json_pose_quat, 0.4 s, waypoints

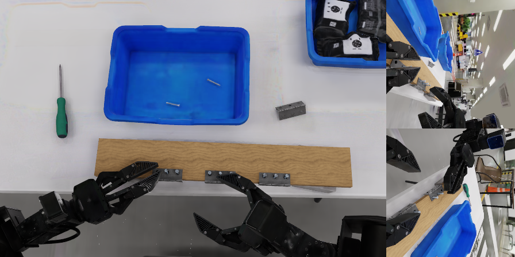R 244 21 98, 44 75 -50, 86 -51 0, 80. L 293 131 97, 49 -87 -6, -87 -49 -3, 13. Camera 152 5 854, 29 6 -95, 4 -100 -5
{"right": {"position": [0.244, 0.021, 0.098], "rotation": [0.247, -0.751, -0.429, -0.436], "gripper": 0.080}, "left": {"position": [0.293, 0.131, 0.097], "rotation": [0.334, 0.624, -0.377, 0.597], "gripper": 0.013}}

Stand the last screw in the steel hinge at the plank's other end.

{"right": {"position": [0.244, 0.022, 0.098]}, "left": {"position": [0.332, 0.130, 0.118], "rotation": [0.305, 0.624, -0.498, 0.519], "gripper": 0.014}}
